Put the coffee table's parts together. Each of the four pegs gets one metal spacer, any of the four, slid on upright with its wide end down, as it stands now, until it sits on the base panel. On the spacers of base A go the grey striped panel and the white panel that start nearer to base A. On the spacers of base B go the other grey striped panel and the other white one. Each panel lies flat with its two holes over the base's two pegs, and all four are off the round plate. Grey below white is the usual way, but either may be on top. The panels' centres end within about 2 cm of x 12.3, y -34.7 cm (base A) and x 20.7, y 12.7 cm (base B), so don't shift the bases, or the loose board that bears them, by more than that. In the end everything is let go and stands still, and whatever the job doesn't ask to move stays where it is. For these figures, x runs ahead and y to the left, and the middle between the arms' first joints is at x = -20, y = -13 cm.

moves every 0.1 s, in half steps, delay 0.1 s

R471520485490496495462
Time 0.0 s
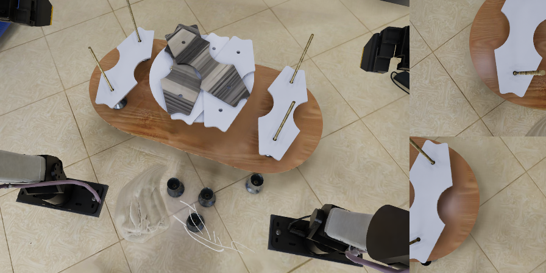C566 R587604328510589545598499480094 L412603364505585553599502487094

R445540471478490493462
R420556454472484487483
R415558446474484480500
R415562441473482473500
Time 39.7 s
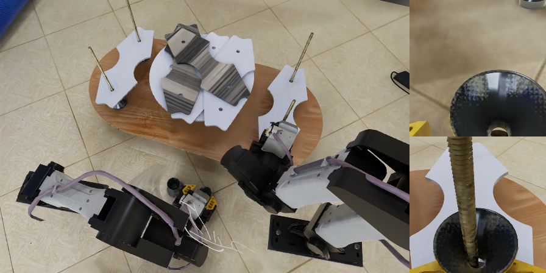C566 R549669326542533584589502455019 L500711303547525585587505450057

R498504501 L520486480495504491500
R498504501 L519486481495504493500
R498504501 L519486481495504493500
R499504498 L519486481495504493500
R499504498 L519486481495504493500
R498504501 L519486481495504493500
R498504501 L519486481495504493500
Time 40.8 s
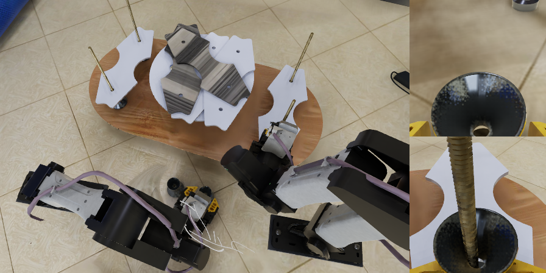C566 R549669326542533584589502455019 L501710302548525584586503450057

R498504501 L507494495
R498504501 L507494495
R499504498 L507494495
R499504498 L507494495
R498504501 L505496496
R498504501 L503498497
R498504501
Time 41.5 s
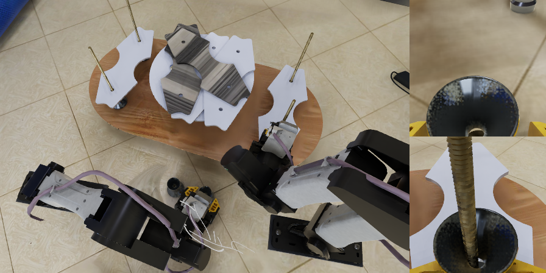C566 R549669326542533584589502455019 L502709301548525584586502449057

R499504498
R499504498497498499537 L501500497498502501495
R498504501498498501537 L501500497500502500495
R499494503502502499518 L500500500500500500492
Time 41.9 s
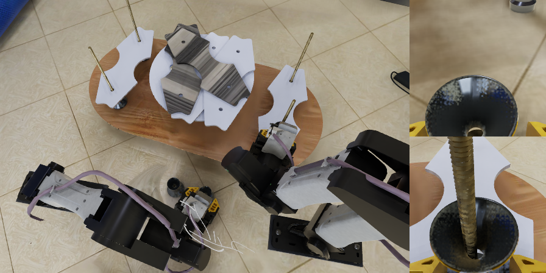C566 R549672325540538584590500457055 L502709301549525584586502449052

R499484509508504499500 L500500500500500500492
R500478511511506500500 L500500500500500500492
R500476511513506500500 L500500500500500500492
R502476510512508498500 L500500500500500500492
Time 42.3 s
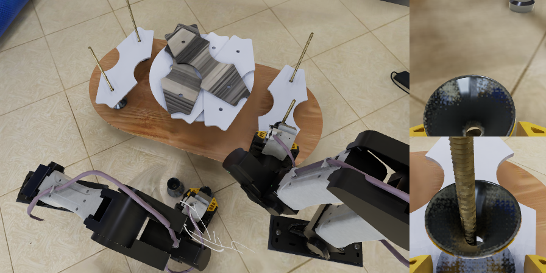C566 R548673325538539584591500458055 L502709301549525584586502449040

R502476510512508498500 L500500500500500500492
R502476510512508498500 L500500500500500500492
R500474511513508500500 L500500500500500500492
R500474513513508500500 L500500500500500500492
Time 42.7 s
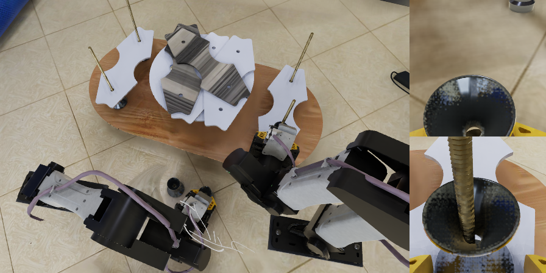C566 R549673325539540583591499458055 L502709301549525584586502449029

R498474513515506499500 L500500500500500500492
R498472513515506499500 L500500500500500500492
R502474510512508498500 L500500500500500500492
R503476509511508496500 L498500501500500500492
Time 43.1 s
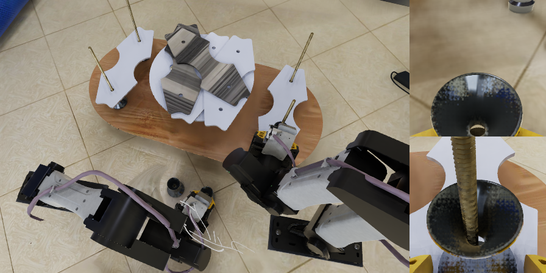C566 R548673325538540583591499458055 L502709301549525584586501449020

R500474513512508498500 L498500501500500500495
R498472513515508499500 L498500501500500500495
R498472513515508501500 L498500501500500500506
R498472513515508501500
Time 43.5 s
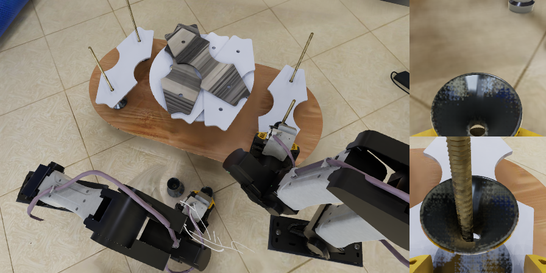C566 R549673325539540583591498458055 L502709301549525584586501449020

R498472513515508499500
R498472513515508499500
R498472513515508499500
R498472513515508499500
R498472513515508499500
R498472513513508500500
R498476511513506500500
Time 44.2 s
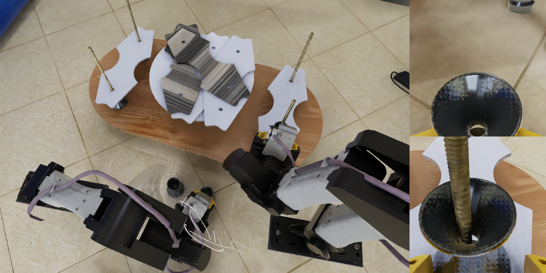C566 R549672325540538583590498457055 L502709301549525584586501449020

R497482510509504501500
R498486507507504502500
R499488504
R499488504
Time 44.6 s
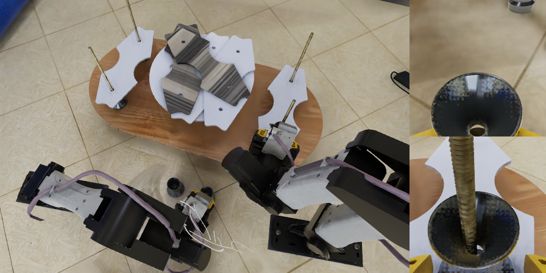C566 R549672326540537584590500457055 L502709301549525584586501449020

R499488504 L498478501
R498488507 L500454500
R498488507 L500424500
R498490505 L501410502500500500500
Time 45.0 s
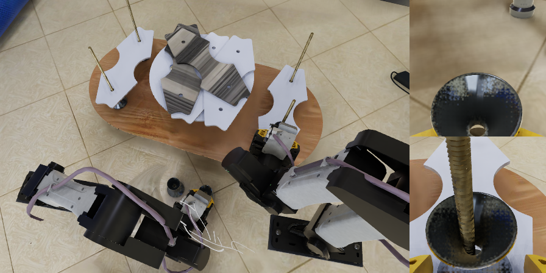C566 R549671325541536584590500456055 L502703301549526583586502449020

R498490505 L481400518501496502500
R498490505 L465396532499492504500
R498490505 L452394545499488503500
R498490505 L448394551497486499500
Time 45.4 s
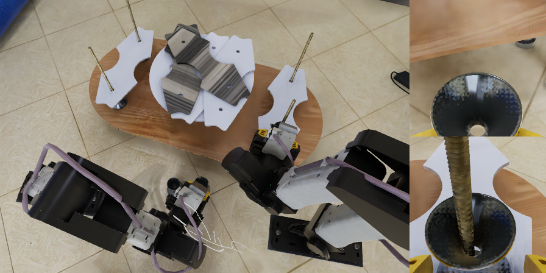C566 R549671325541536584590500456055 L497684303547527584587505450020

R487480481 L442396557497486497500
R476470458 L439398556497486497500
R468428465514504514500 L437400555499488498500
R467398484523508530500 L436400553499488498500
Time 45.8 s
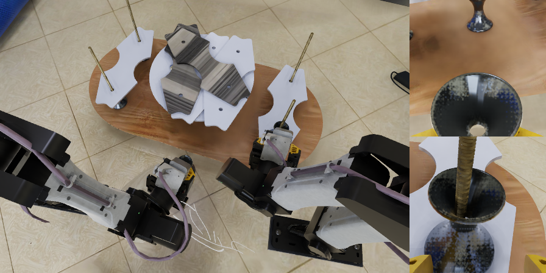C566 R549669318544538582590481460055 L486665312542528586590503456020

R459406492524496525500 L435402555502488499500
R457434486513482508500 L434404560503488501500
R453468476503470490500 L433410569504484505500
R446482475496464484500 L429416574505482509500
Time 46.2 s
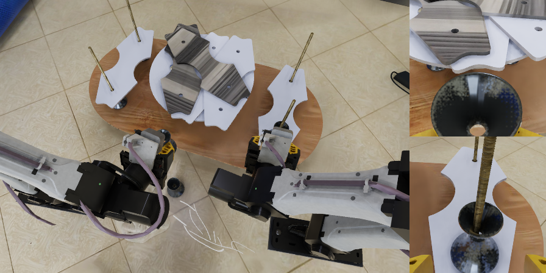C566 R543658315535535587594487467055 L475647321537527589593497463020

R429502475491460486500 L429424579504478511500
R418520474485458488500 L429424581504476511500
R410542475478460497500 L431424580502474512500
R413562476471462498500 L433416579502474510500
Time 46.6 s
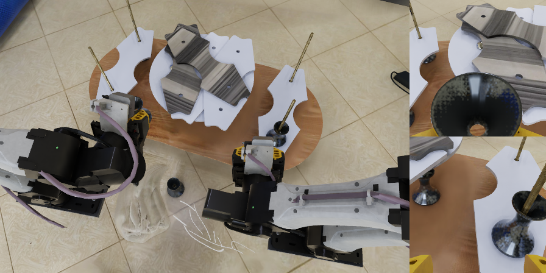C566 R530660312515538591599487489055 L460635335522526594598498478020

R417576477470464498500 L430414578502474510500
R424586477469464496500 L426416578502474512500
R431592474469462496500 L425422574503472514500
R433594473471458498500 L428426571505472513500
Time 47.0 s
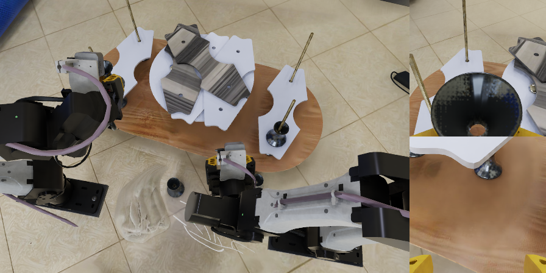C566 R513670310496549587600499506055 L445622348502525597600497498020

R431594468475456496500 L437434567505474509500
R434596464480452492500 L441442562506476506500
R439590456491454488500 L451456558506476500500
R444584452501456485500 L458466555509476495500
